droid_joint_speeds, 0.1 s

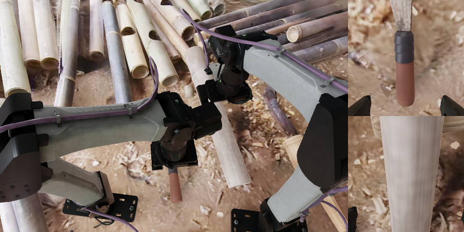R joints 27 98 81 -65 0 7, 304 -72 144, 13 6 -99, 36 -93 -1, 90. L joints -59 79 56 -66 0 -72, 115 40 110, 1 -1 -100, 23 -97 1, 59. Camera -104 18 705, 52 6 -85, 12 -99 1

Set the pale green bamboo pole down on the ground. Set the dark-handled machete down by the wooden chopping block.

[0.00, 0.01, 0.03, -0.03, 0.00, -0.05, 0.00, -0.01, 0.01, 0.02, -0.01, 0.00, -0.02, 0.35]
